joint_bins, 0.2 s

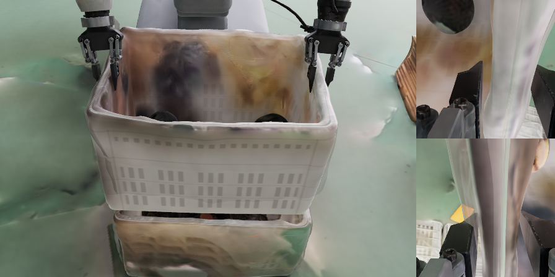R joints 62 59 -102 69 -14 47 -38, 695 -218 576, 42 8 -90, 3 99 10, 29. L joints -71 -68 128 -67 19 -46 9, 700 249 573, 42 -10 -90, 5 100 -8, 30. Camera 1452 -21 1149, -72 3 -70, 2 100 2

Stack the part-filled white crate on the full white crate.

136 140 103 123 135 127 149 0 127 118 143 133 123 129 115 0
